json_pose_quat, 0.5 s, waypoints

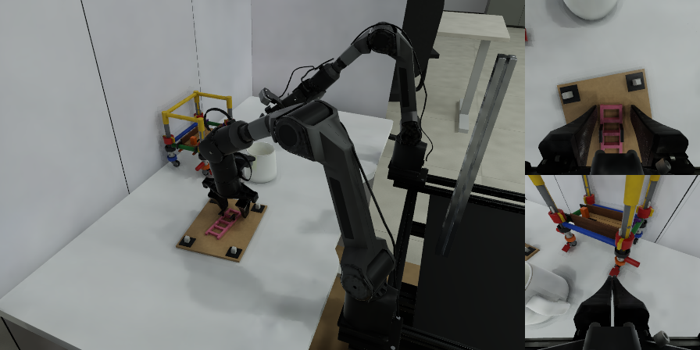R 454 -180 70, 69 41 -59, 51 -86 -1, 0. L 354 145 26, -3 -24 -97, -100 7 2, 54. Camera -31 842 643, 34 -77 -55, -91 -41 0
{"right": {"position": [0.454, -0.180, 0.070], "rotation": [0.123, -0.861, -0.231, -0.436], "gripper": 0.000}, "left": {"position": [0.354, 0.145, 0.026], "rotation": [0.095, 0.676, -0.726, 0.078], "gripper": 0.054}}

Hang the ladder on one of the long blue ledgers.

{"right": {"position": [0.453, -0.180, 0.070]}, "left": {"position": [0.356, 0.142, 0.022], "rotation": [0.096, 0.675, -0.727, 0.082], "gripper": 0.033}}
